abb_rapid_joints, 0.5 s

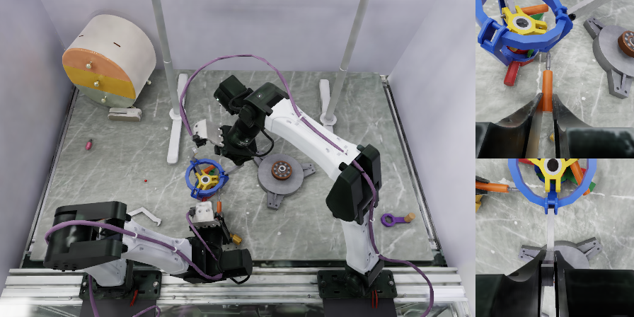R joints 45 118 116 -75 -17 -50, 283 13 169, -5 37 -93, 99 12 -1, 9. L joints -87 89 32 -10 -75 -83, 167 60 74, 97 -6 -24, 2 -96 29, 11. Camera -175 42 954, 51 -4 -86, -1 -100 4
T_ROB_R: MoveAbsJ [44.7,117.7,116.2,-74.7,-17.4,-49.7], vmax, fine, tool0;
T_ROB_R: g_MoveTo 8.9;
T_ROB_L: MoveAbsJ [-87.2,88.5,31.7,-10.5,-75.3,-83.0], vmax, fine, tool0;
T_ROB_L: g_MoveTo 11.5;

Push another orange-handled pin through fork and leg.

T_ROB_R: MoveAbsJ [45.3,117.9,114.3,-72.3,-17.1,-48.9], vmax, fine, tool0;
T_ROB_R: g_MoveTo 0.0;
T_ROB_L: g_MoveTo 0.0;
